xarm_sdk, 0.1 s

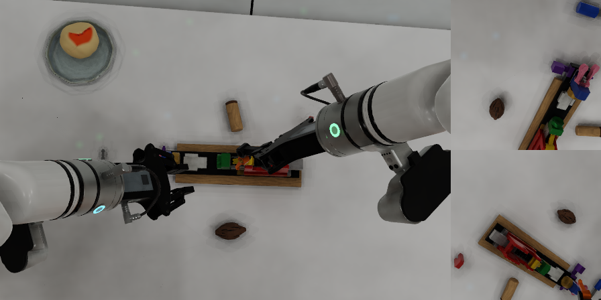R 306 -22 203, -2 48 -88, -64 67 38, 8. L 274 83 160, 19 -53 -83, 95 31 3, 23. Camera 159 19 910, 21 1 -98, 5 -100 0
right.set_servo_cartesian([306.2, -21.7, 203.0, 156.8, 17.0, -143.3])
right.set_gripper_position(108)
left.set_servo_cartesian([274.3, 83.3, 160.3, 178.0, 34.3, 106.7])
left.set_gripper_position(319)

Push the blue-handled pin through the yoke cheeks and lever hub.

right.set_servo_cartesian([311.0, -27.1, 203.2, 159.2, 21.0, -134.5])
right.set_gripper_position(0)
left.set_servo_cartesian([269.6, 107.1, 161.2, 175.7, 26.5, 100.5])
left.set_gripper_position(328)
